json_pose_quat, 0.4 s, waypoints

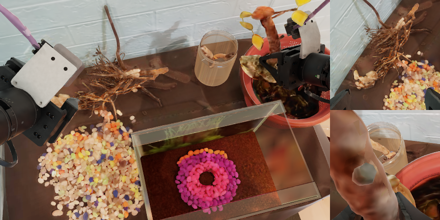R 435 -290 216, 69 39 -61, 28 -92 -27, 24. L 392 123 328, 58 -33 -74, -72 -63 -28, 61. Camera 150 0 754, 37 -8 -92, -22 -98 0
{"right": {"position": [0.435, -0.290, 0.216], "rotation": [0.183, -0.894, -0.076, -0.402], "gripper": 0.024}, "left": {"position": [0.392, 0.123, 0.328], "rotation": [0.016, 0.829, -0.428, 0.359], "gripper": 0.061}}

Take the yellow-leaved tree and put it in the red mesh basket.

{"right": {"position": [0.431, -0.348, 0.164], "rotation": [0.139, -0.887, -0.005, -0.440], "gripper": 0.006}, "left": {"position": [0.374, 0.156, 0.329], "rotation": [0.023, 0.888, -0.312, 0.338], "gripper": 0.062}}
